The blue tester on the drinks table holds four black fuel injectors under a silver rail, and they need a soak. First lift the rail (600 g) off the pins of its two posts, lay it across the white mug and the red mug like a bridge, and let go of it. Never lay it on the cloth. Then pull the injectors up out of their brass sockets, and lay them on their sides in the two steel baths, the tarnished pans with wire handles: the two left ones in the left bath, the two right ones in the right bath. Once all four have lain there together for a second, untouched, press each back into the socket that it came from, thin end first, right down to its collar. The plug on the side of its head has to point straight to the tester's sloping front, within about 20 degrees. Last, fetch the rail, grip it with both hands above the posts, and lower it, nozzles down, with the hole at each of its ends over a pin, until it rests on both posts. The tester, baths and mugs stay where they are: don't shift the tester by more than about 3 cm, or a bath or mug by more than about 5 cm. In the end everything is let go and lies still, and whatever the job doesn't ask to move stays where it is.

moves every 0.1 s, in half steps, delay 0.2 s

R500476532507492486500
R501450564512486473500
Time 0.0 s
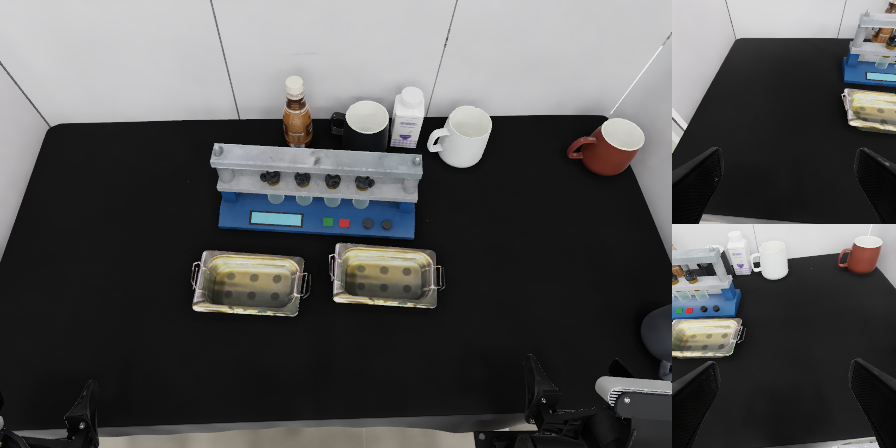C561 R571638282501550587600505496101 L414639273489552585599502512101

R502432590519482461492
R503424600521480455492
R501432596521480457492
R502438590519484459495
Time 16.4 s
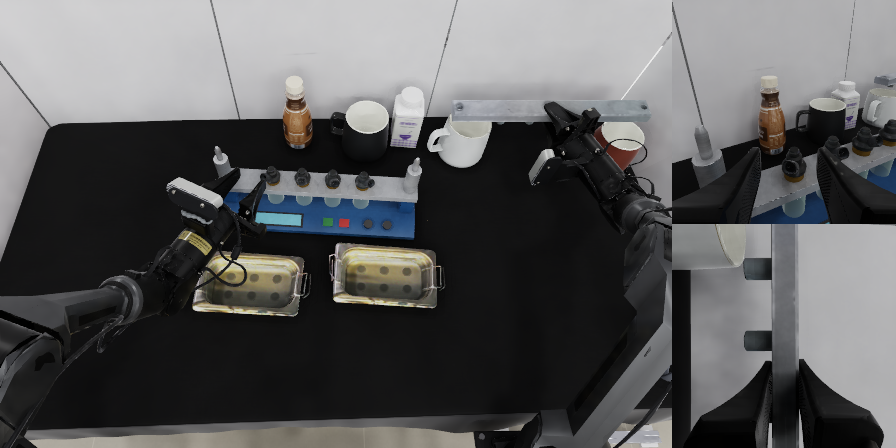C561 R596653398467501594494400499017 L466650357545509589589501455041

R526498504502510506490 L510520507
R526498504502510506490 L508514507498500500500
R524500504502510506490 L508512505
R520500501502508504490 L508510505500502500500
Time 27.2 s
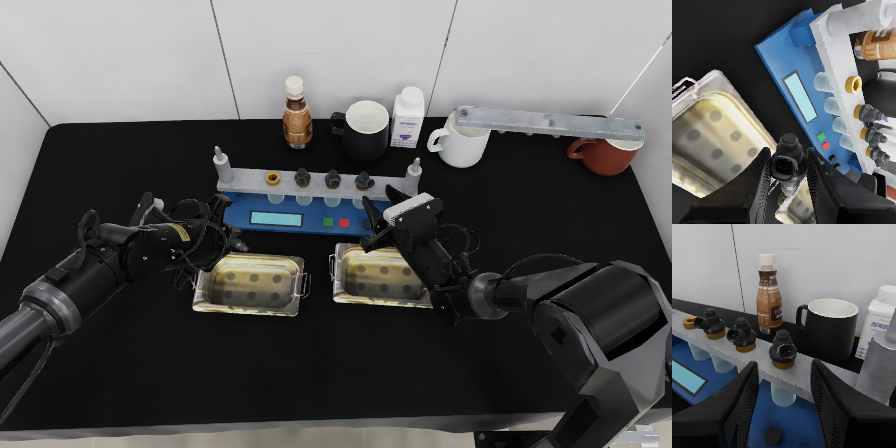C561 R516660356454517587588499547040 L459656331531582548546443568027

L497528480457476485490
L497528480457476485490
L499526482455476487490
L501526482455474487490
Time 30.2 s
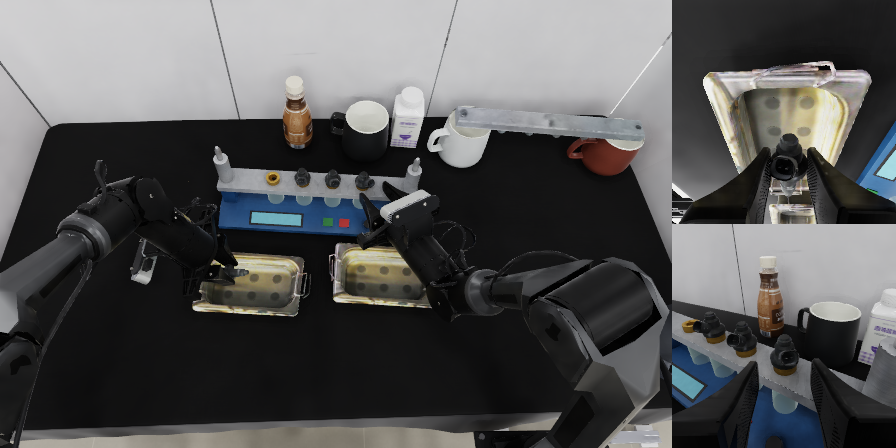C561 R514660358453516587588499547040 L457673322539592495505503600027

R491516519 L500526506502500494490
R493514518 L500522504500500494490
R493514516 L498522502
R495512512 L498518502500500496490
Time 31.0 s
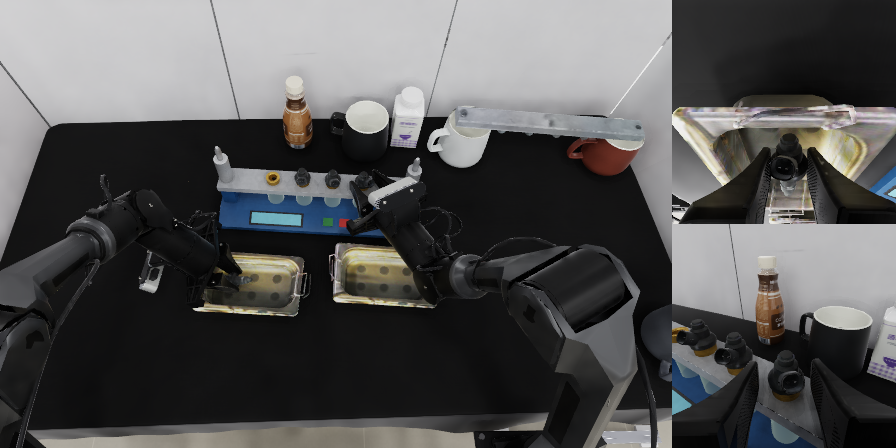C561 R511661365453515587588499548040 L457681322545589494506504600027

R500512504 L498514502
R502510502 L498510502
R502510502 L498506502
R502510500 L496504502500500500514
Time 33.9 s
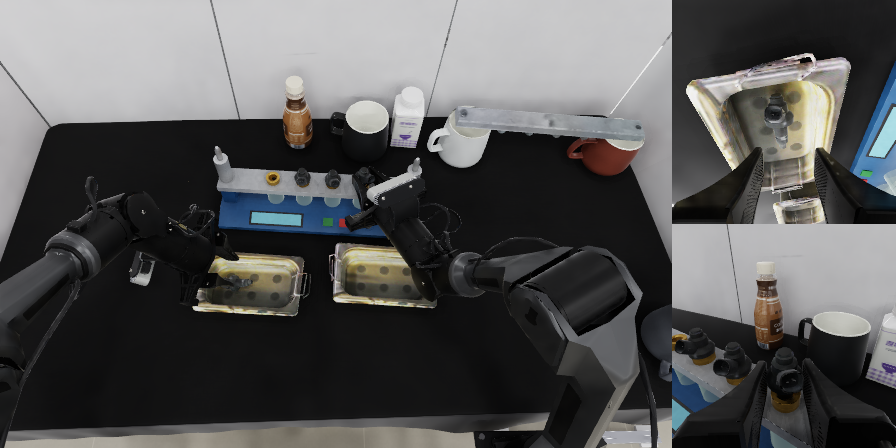C561 R510659366454514588588498547026 L457671323540591510513483598038

R498416472490500529490 L509466511547524509500
R501440462474502534490 L511468513547526511500
R507464460464504533490 L513468513547526511500
R513480463460506533490 L515468515547526513500
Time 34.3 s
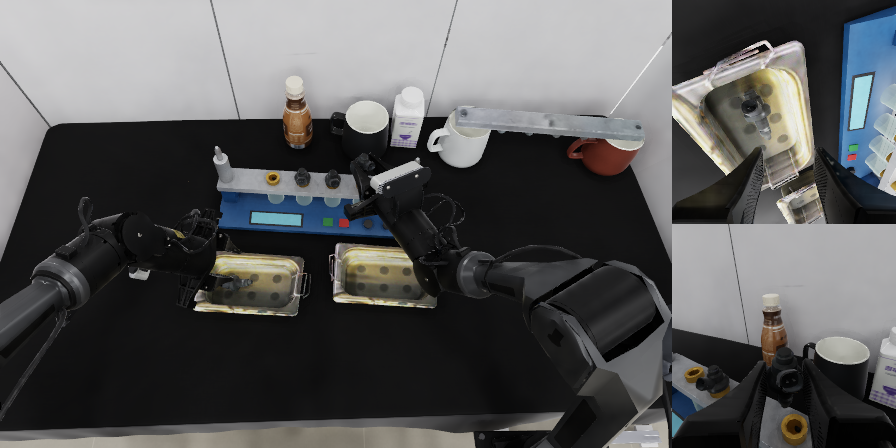C561 R509648364453509588588506547026 L458666325539588528526461588038

R515484463460506533490 L515468517547524513500
R517486461460508533490 L517468517547524513500
R517486461462508533490 L517468519547524515500
R517488461462510533490 L521468520547526517500
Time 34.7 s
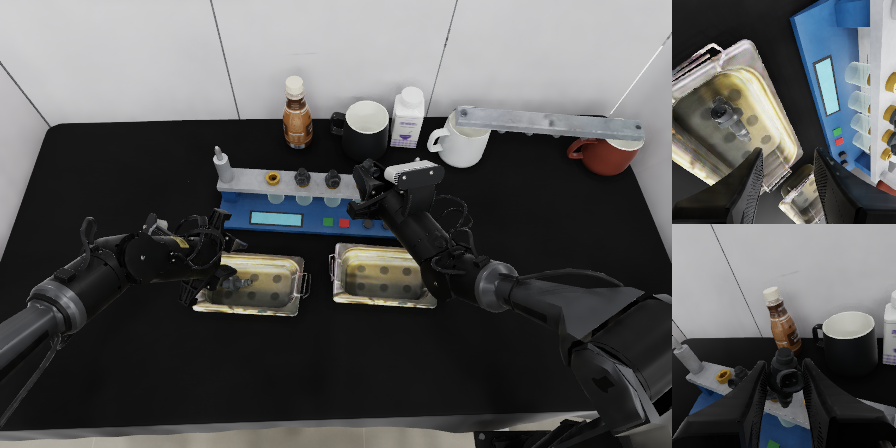C561 R511646358453520586587530540026 L461663327539582543539443573038

R517490461462512531490 L521468520549526518500
R517494461460512531490 L523470522549524520500
R519496463460512531490 L523470522547524521500
R521500463460514529490 L526470524547522521500
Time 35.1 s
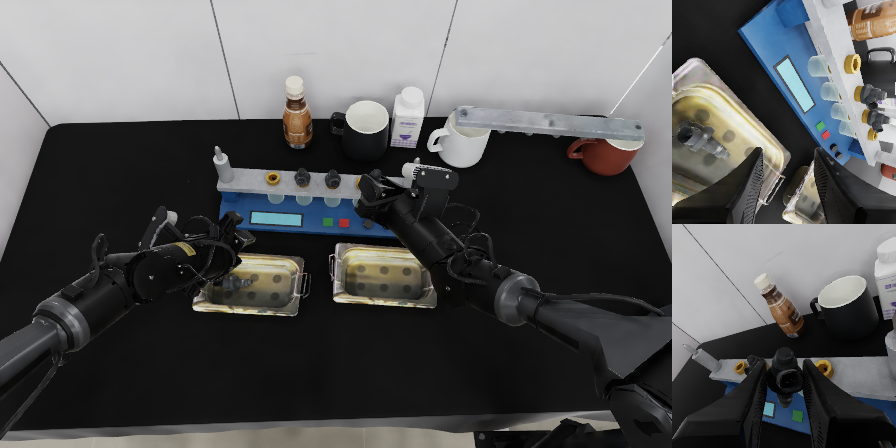C561 R513646352454532583582551526026 L463660330538573556553433551038

R523500464462516529490 L526474524546522523500
R523502464462516527490 L528478524544522523500
R523504466460518527490 L528484526544520525500
R523506466460518527490 L530486526544518527500
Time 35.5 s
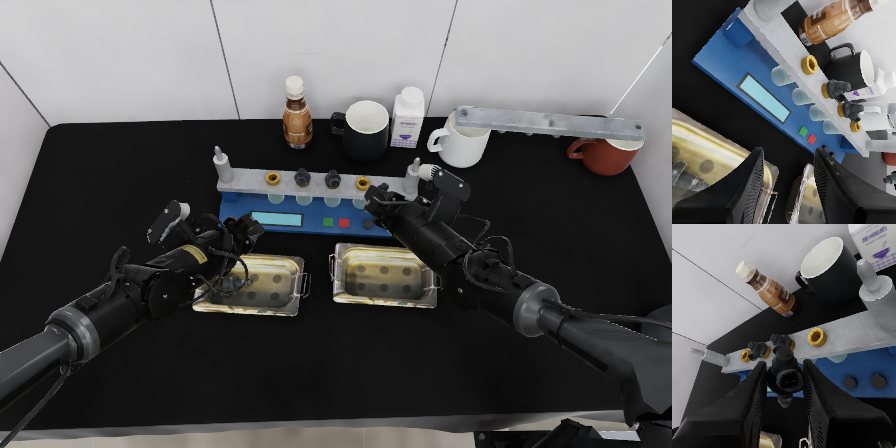C561 R515647347455543578574567506026 L467656334538562568565430528038

R524506468460520527490 L528486528544516527500
R526502472462522527490 L526488528542514529500
R524502474462522525490 L528488528542514529500
R522502475462524523490 L528490528542514531500
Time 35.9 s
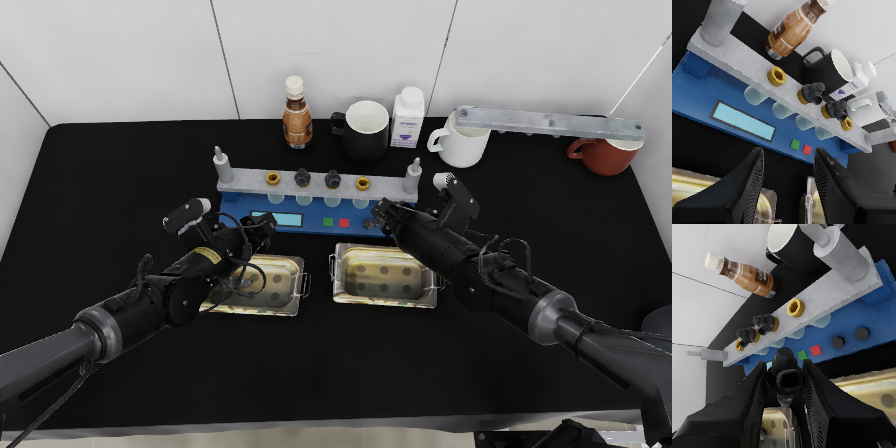C561 R518651341455555570565574482026 L471655339538552577577436505038

R522502477462526523490 L528490528542512531500
R524504478463526519490 L528492528542510531500
R524504480465524518490 L528490530542510531500
R522506479463526517490 L528490532542508531500
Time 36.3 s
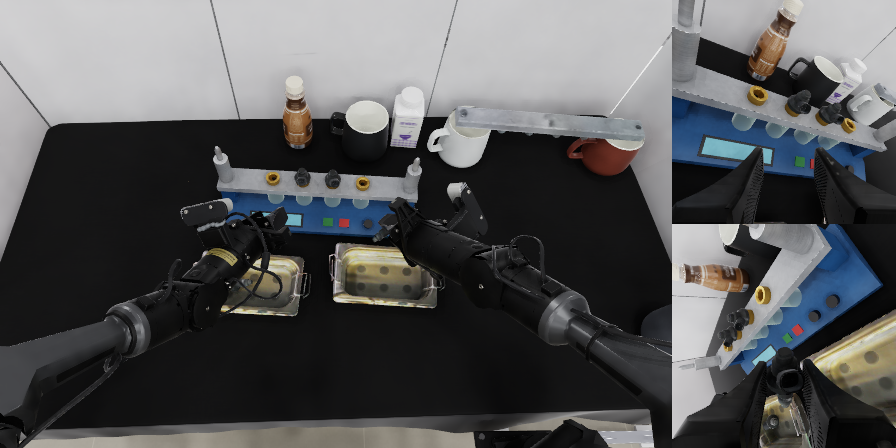C561 R521654336457566562552574457026 L475656344536542584587452487038

R519506481463526517490 L528488532544506531500
R519508481461528517490 L530490532544506531500
R517512483461528517490 L528490532544504531500
R515516483459528515490 L529498538540502529500
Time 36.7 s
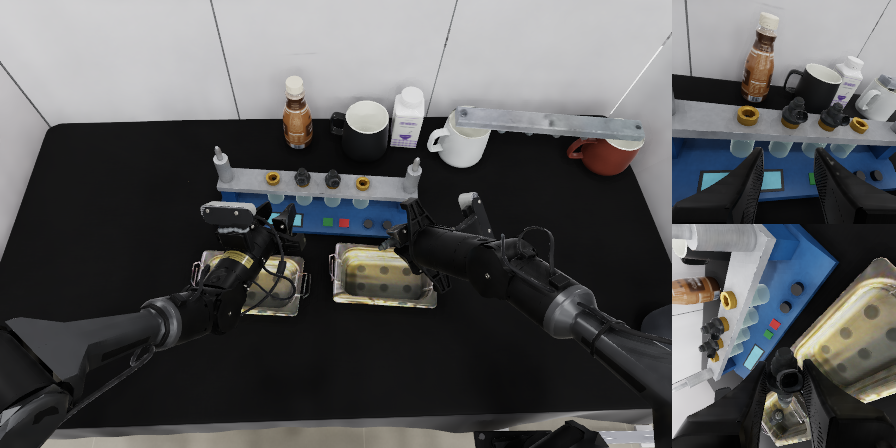C561 R524657333459575552539566436026 L478658348532531590593473476038

R515520483457528513490 L531504542536502529500
R515522485457528513490 L524498530525502518500
R513524485457528511490 L517488513516502507500
R511524487457530511490 L514480503510504501500
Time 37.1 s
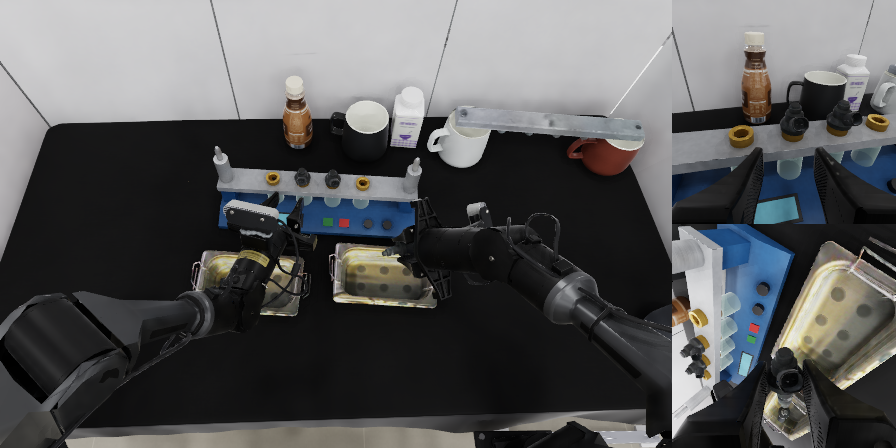C561 R526661330460583540525552418026 L481661355528520594596495472038

R511522487457530509490 L514480501508504499500
R511522489455530509490 L514482501506504498500
R509522489455528509490 L514482501506504498500
R509520491464522505490 L512484501504502498500
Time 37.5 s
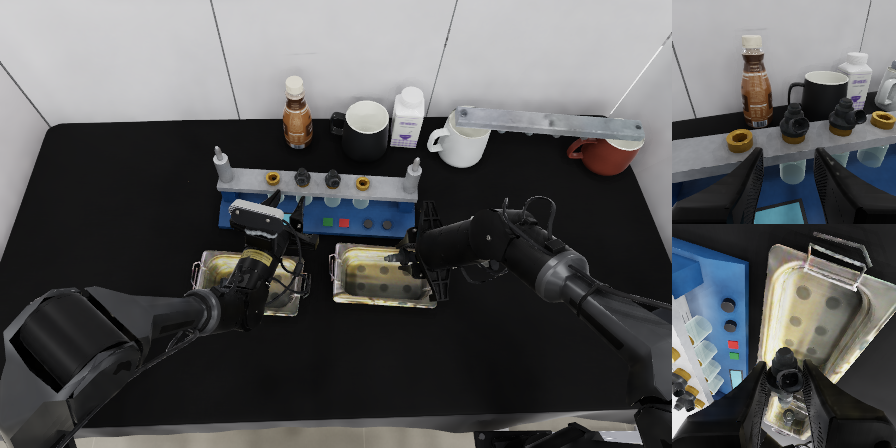C561 R527666328461589526510532406026 L481661356528518594596499472038

R507518490474516504490 L508490499
R505514492480512503490 L504494500
R504512494482512503490
R504512494482512501490
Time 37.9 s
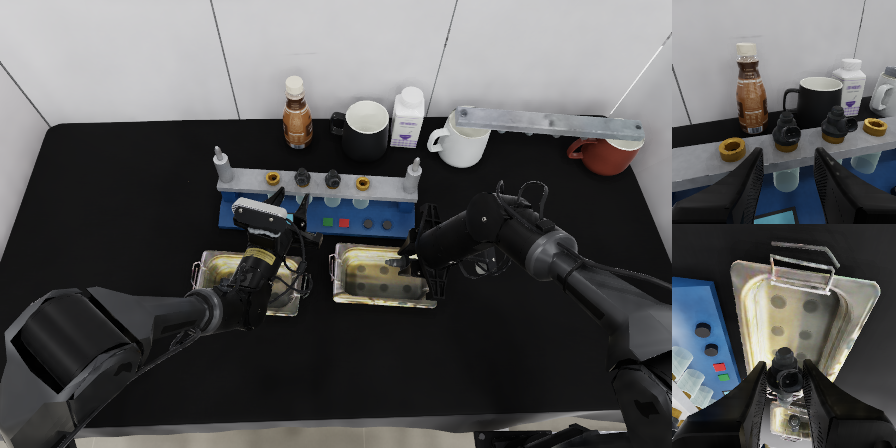C561 R528670327462591514500515401026 L483660356529516594596499470038

R506512494482510501490
R506508494486508501490
R504502496492506501490
R504496496496506502490
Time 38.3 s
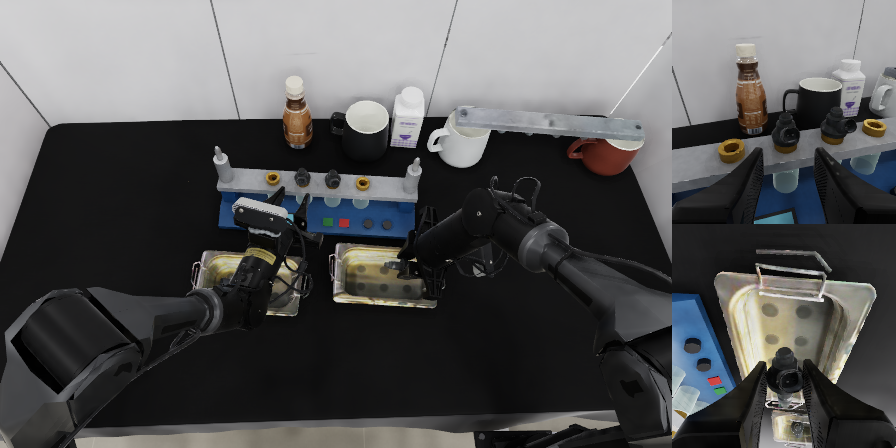C561 R528673327462592508497507400026 L483660356529516594595499470038

R502494496496506502490
R504494498496504502490
R504494498496504502490
R502494498
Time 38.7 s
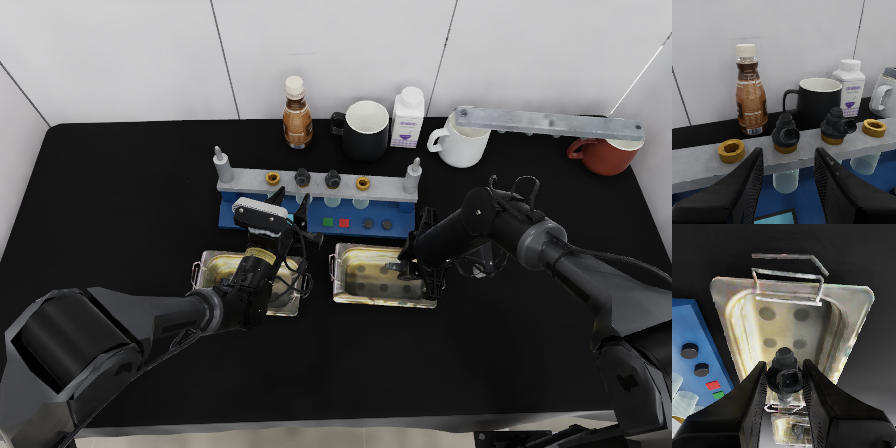C561 R528673327462592507496506400026 L483659356529516594595499470038

R502496498
hold
hold
hold
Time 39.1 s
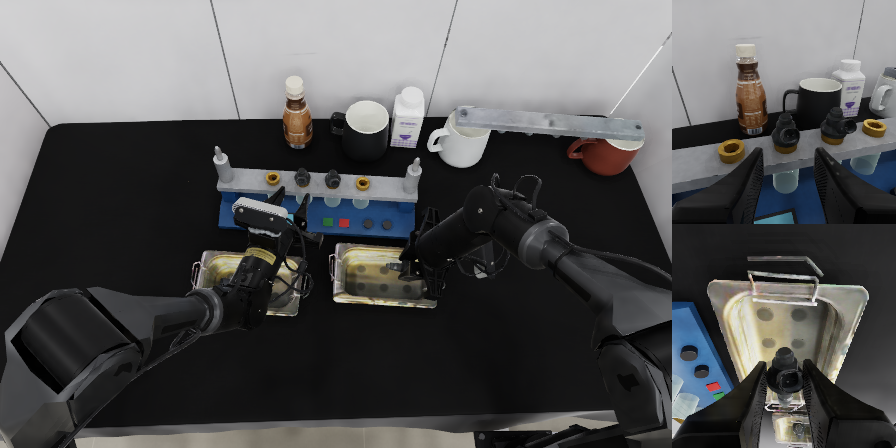C561 R529673326462592506494504400026 L483659356529516594595499470038

hold
R500512500502502504490 L501502512
R500524502504502506490 L504504526
R500538502503502508490 L507508537
R502544502505500508490 L509518537
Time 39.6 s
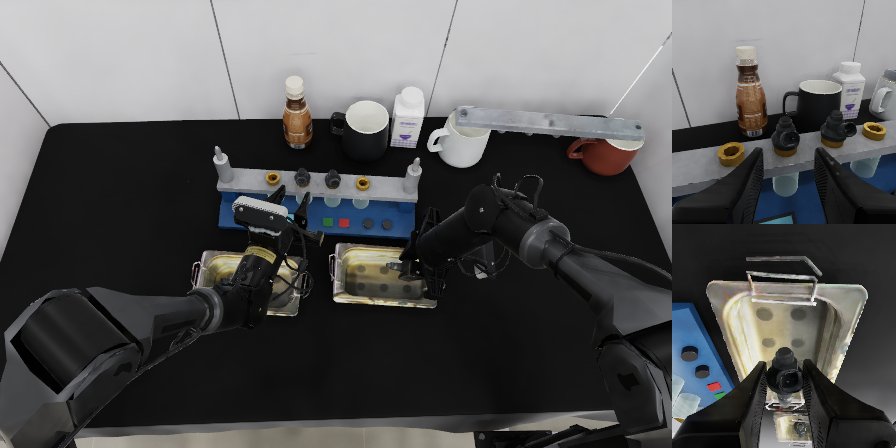C561 R529673326461592506493503400026 L483658357529514595596498471038

R502538502504500506490 L508522527
R502534502504500504490 L509520521
R502532500502500504490 L509520519
R502532500502500504490 L509518517
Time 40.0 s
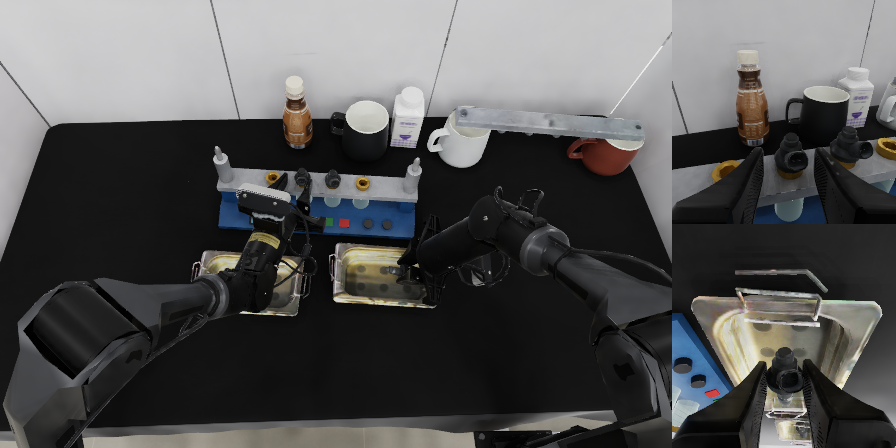C561 R528678326456589508492505400026 L484658363528514595596497472038

R502526498 L507518513
R504526498502500502490 L505518510
R504526498 L505516508
R504526498 L504516506
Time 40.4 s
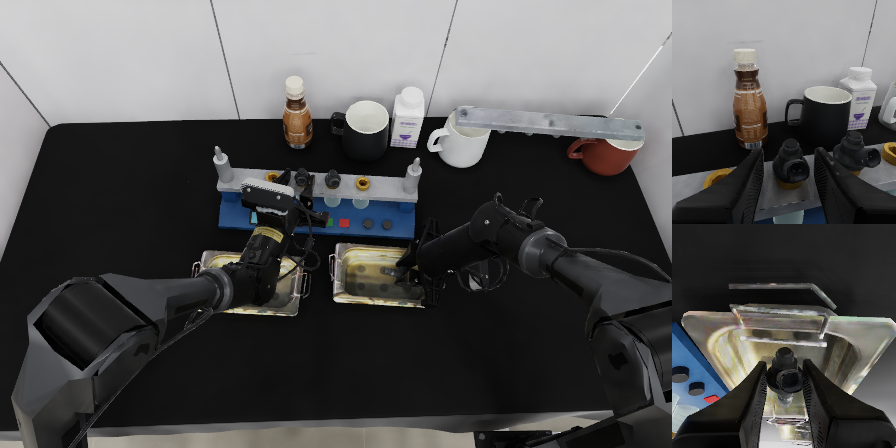C561 R528681327453588509491506401026 L485659365528514595596497472038

R504522498500500500490 L504516504
R504522498 L502516504
R504518496 L502516502
R504516496 L502516502
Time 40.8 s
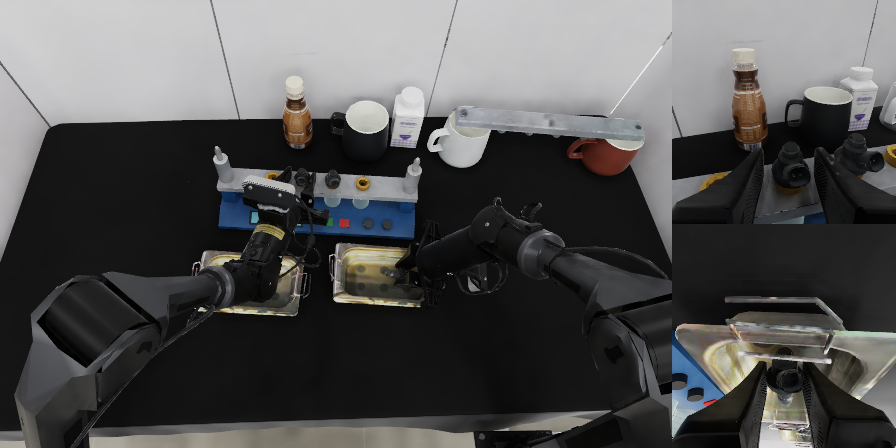C561 R528683327452587510491506401026 L486659366529514595596497472038

R504514496500498500514 L502516500
R504512496500498500513 L502516500
R504512494500500498510 L502512500
R504514494 L500506500
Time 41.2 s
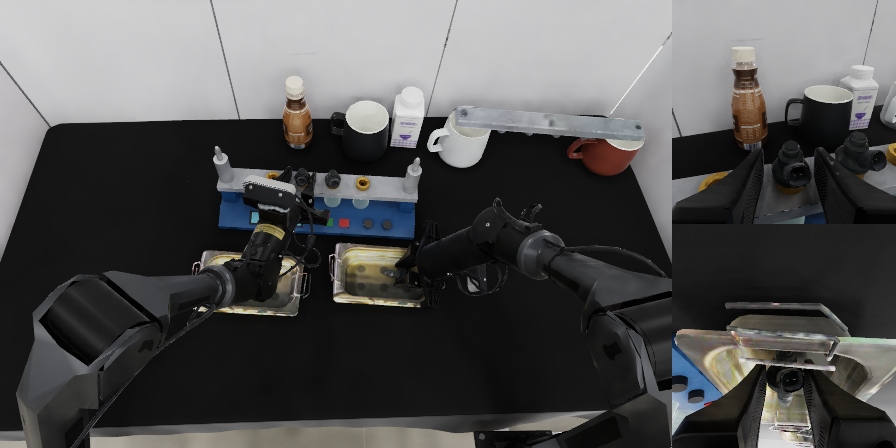C561 R528683328451587511490507401032 L486660366529515595596498471038

R504512494
R502508496
R500504498 L500500500502500500461
L500500500502500500461
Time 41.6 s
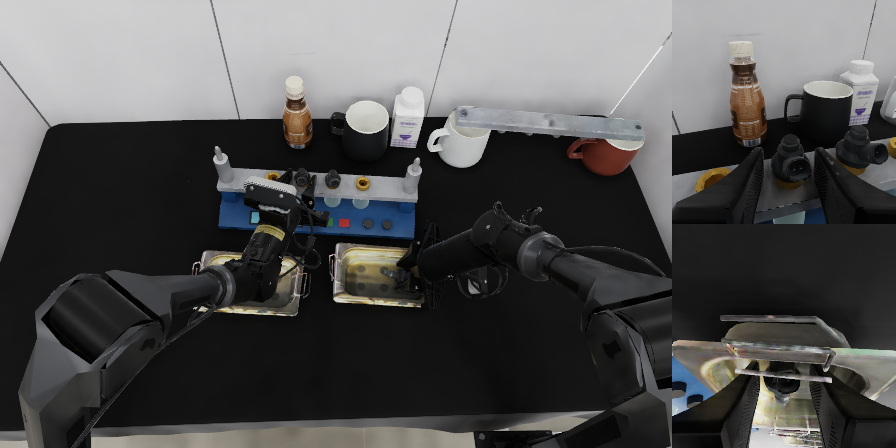C561 R529684327452587511490507401038 L486661366529516594596498471038

L500500500502500500474
L500500500500500498474
L500500500500500498474
hold
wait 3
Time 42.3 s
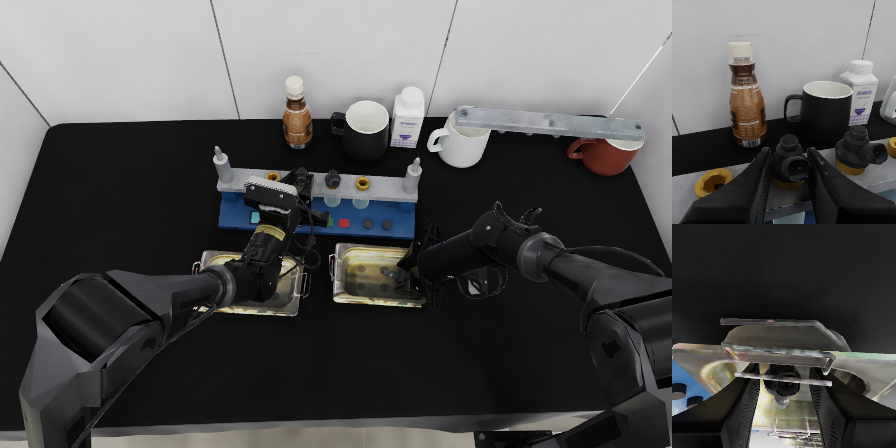C561 R529685327452587511490507401038 L486661366529515594596499470026

R500488498498500498500 L500474502506500496490
R500476498498500496500 L502446504512500495490
R500454498499500490500 L502436506515500493490
R498432498499500484500 L502424506517498491490
R496430502515492485500 L502420506519498491490
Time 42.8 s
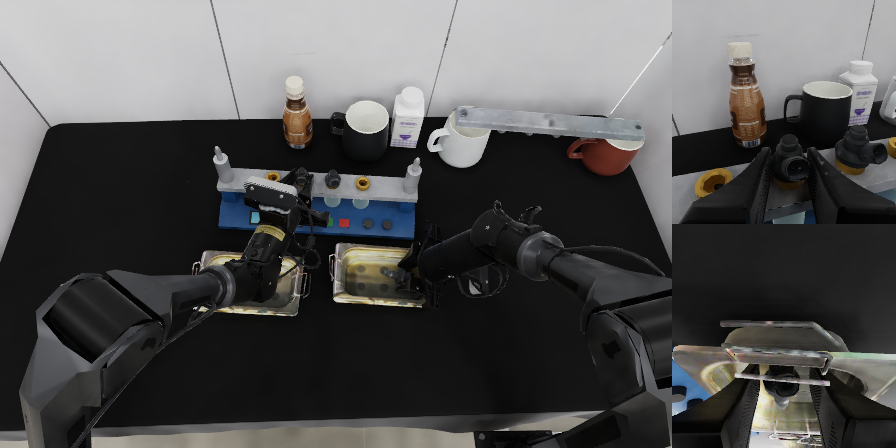C561 R529684327454588510490506401038 L486661366530515594595499470026

R498440502531486490500 L499422508519498491490
R498450504543480493500 L499428508517498491490
R495454508546476495500 L500426506517498491490
R493458512549474493500 L500424506517498493490
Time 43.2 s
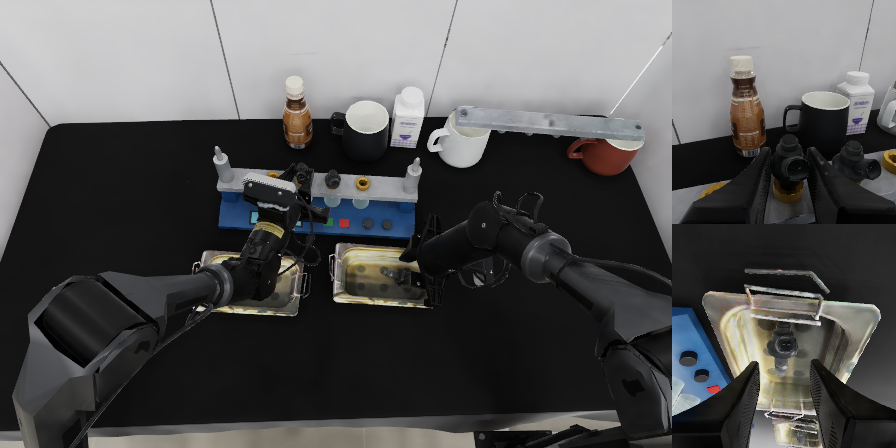C561 R529676326460590514495514401038 L486657366530512595595498470026

R493458512549474493500 L500424506517498493490
R491458511549474491500 L499442488499502486490
R489458513549474491500 L496452472484506475490
R487456515549474489500 L495464462472506468490
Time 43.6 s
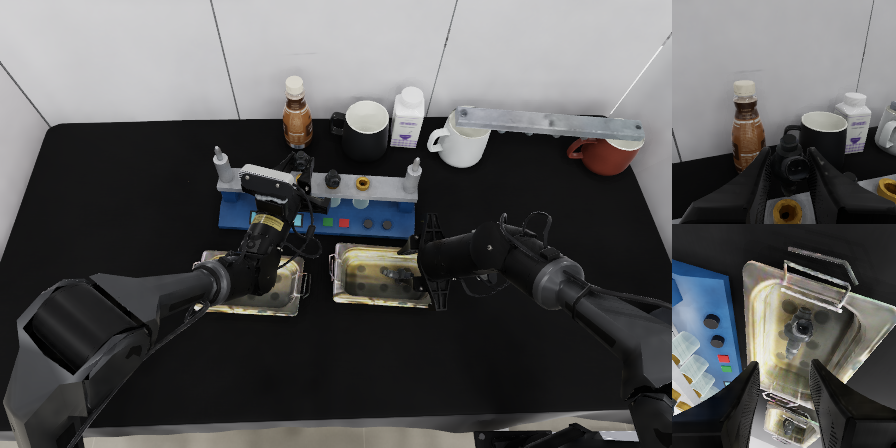C561 R528671327460586530509537407038 L486650367530506595595497470026

R487456515549472487500 L495478462466506466490
R485458517549474487500 L495488462462506465490
R485458517549474487500 L495492462460506465490
R483458519549474485500 L493494461460502467490
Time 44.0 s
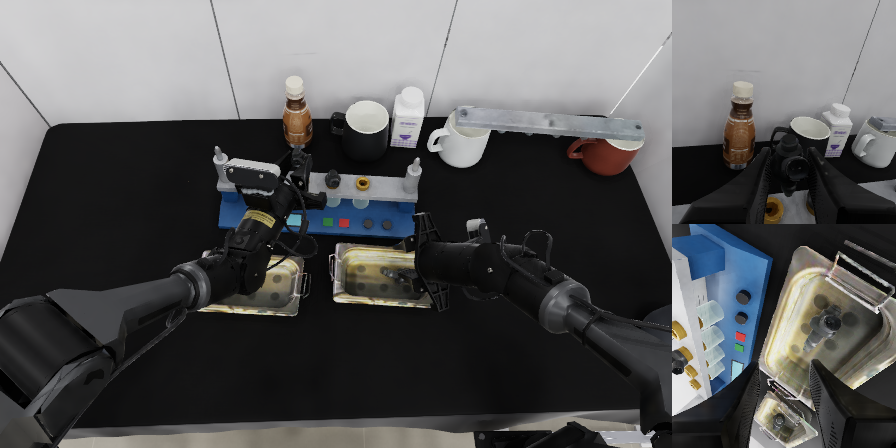C561 R526667329459580544525556421038 L486644363534513593592478469026

R481458519547474485500 L491494463460502467490
R478458521547474483500 L489496461460500467490
R478460521547474481500 L487498461460498467490
R478460523547474481500 L487500459460498469490
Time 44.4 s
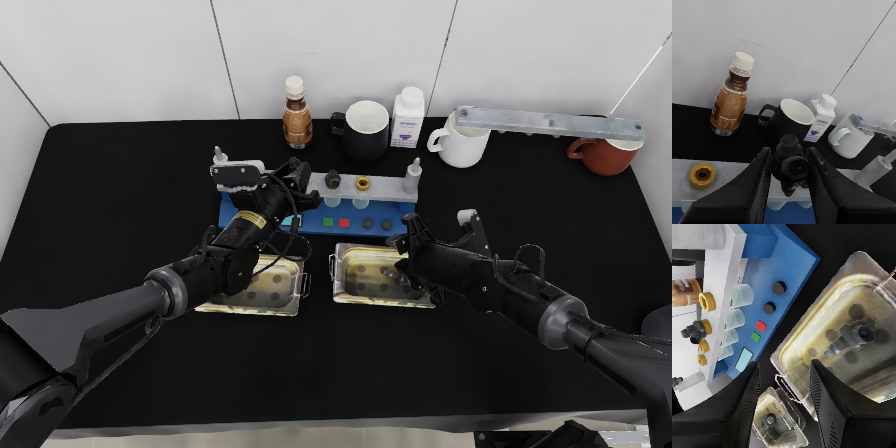C561 R523663331458572555541569441038 L485644357539526588586455475026

R476462522548476479500 L489502459460496471490
R474466522548476477500 L489504459458496471490
R472470522546478475500 L489504459458494473490
R474476524544480475500 L487508459456492473490
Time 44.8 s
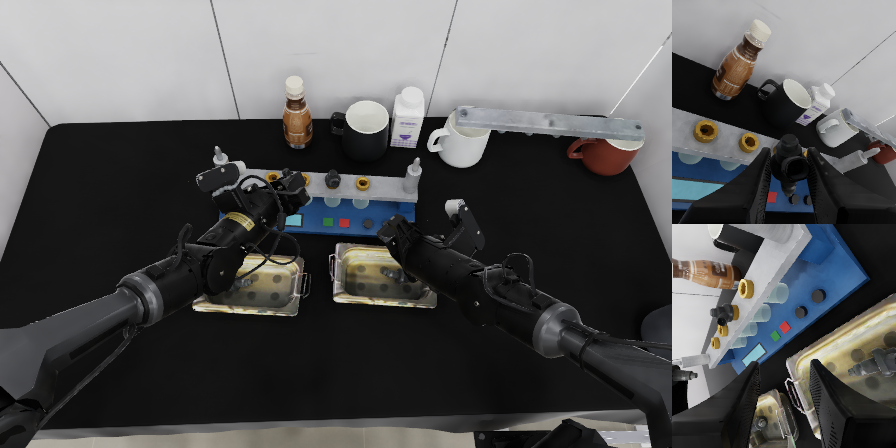C561 R520659335457562565556575466038 L483644351543538582577437489026

R476478526544482475500 L487508457456492475490
R474480526544482475500 L487510457456490475490
R472480526544482471500 L489510457456490475490
R470482526544484471500 L489512459456488477490
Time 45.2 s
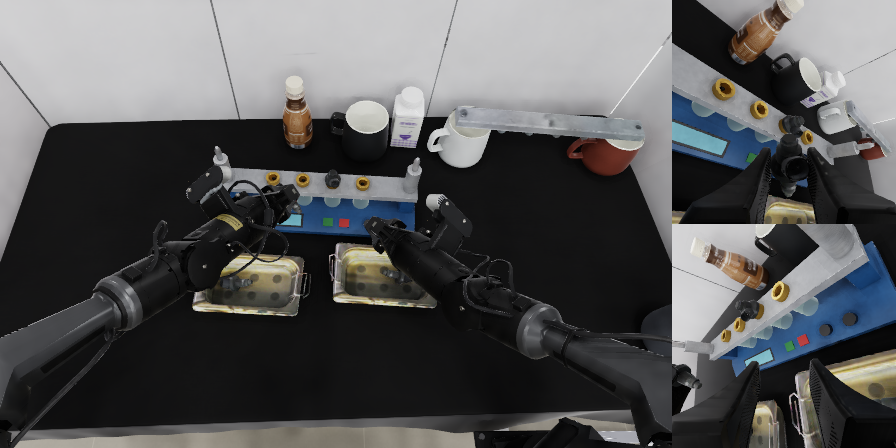C561 R516657338457553573569571489038 L481646345545550574567427509026

R470484526544484469500 L489514459455486481490
R472482530542486471500 L489512461457486483490
R472482530542488471500 L488508465457486483490
R470482532544488471500 L490508467457484483490
